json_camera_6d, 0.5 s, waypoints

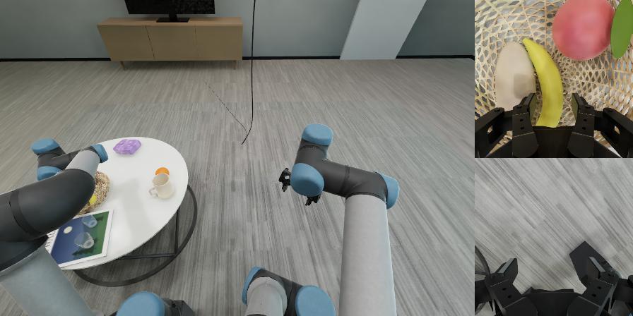R 214 139 744, 0 70 71, 76 46 -46, 85. L -742 154 989, 0 70 72, 49 -62 61, 46. Camera 881, 0 -70 -72
{"right": {"position": [0.214, 0.139, 0.744], "rotation": [0.652, -0.540, 0.532, 0.758, 0.462, -0.461], "gripper": 0.085}, "left": {"position": [-0.742, 0.154, 0.989], "rotation": [-0.873, -0.353, 0.337, 0.488, -0.624, 0.610], "gripper": 0.046}}

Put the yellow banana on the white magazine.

{"right": {"position": [0.214, 0.139, 0.744], "rotation": [0.652, -0.540, 0.532, 0.758, 0.462, -0.461], "gripper": 0.085}, "left": {"position": [-0.738, 0.168, 1.008], "rotation": [-0.870, -0.355, 0.341, 0.492, -0.622, 0.609], "gripper": 0.046}}
